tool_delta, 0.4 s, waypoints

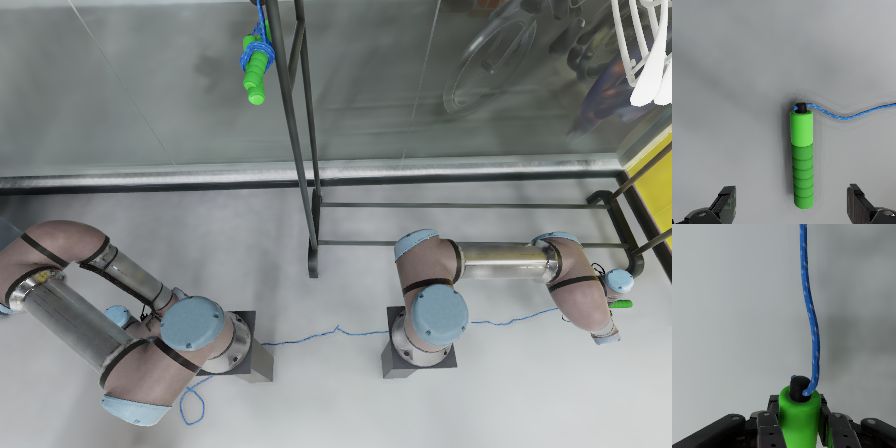R 1041 1402 421, 35 94 1, -3 0 100, 32. L -748 1360 232, -21 96 -18, 61 -1 -79, 87. Camera 1506, -1 87 50, 100 1 0

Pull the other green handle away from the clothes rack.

R500500500500500500468 L513520544499496493501
